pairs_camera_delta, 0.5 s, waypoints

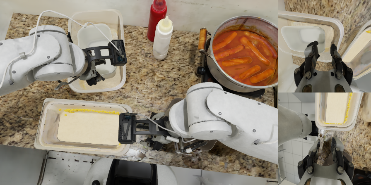R 12 125 596, -52 36 78, 0 -91 42, 37. L -129 -68 661, 22 4 97, 21 97 -9, 37. Camera 771, 0 -24 -97

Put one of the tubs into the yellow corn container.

R: position x=+17 y=-4 z=-18 rotation rx=+6.7 ry=-0.6 rz=-0.4 grip=+1 | L: position x=-2 y=+7 z=+53 rotation rx=-0.5 ry=+0.4 rz=+0.9 grip=+1
